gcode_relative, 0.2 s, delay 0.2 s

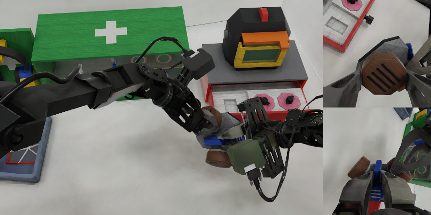R 233 -98 178, 36 56 -75, 75 31 59, 13. L 280 -63 187, 0 -68 -74, -88 -35 32, 56. Camera -104 59 826, 55 -4 -83, -7 -100 0

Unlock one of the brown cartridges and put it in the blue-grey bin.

T1 G91 G1 X0.0 Y0.0 Z0.0 A0.0 B0.0 C0.0 S0.0
T2 G91 G1 X-0.2 Y0.4 Z0.4 A-0.2 B0.9 C0.8 S14.7
